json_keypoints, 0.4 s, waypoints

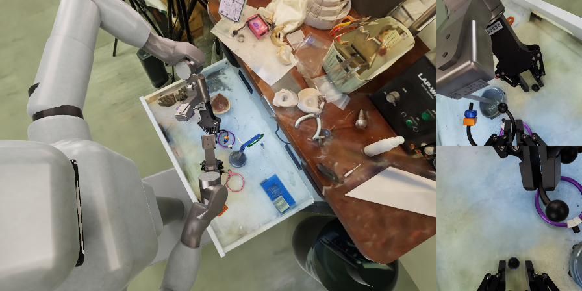R 276 110 15, 13 46 -88, 96 -28 0, 24. L 311 184 101, 0 -79 -62, -78 39 -49, 5. Camera 244 -56 924, 8 23 -97, 94 -34 0
{"right": {"points": [260.2, 54.7, 120.2, 255.3, 115.9, 14.8, 297.5, 103.5, 14.8]}, "left": {"points": [311.7, 278.9, 174.8, 301.5, 189.2, 94.7, 321.2, 179.5, 107.0]}}

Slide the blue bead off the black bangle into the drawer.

{"right": {"points": [258.3, 49.0, 149.9, 260.1, 117.9, 49.2, 301.9, 104.4, 50.4]}, "left": {"points": [311.5, 278.9, 174.7, 303.4, 188.2, 95.9, 319.1, 180.5, 105.7]}}
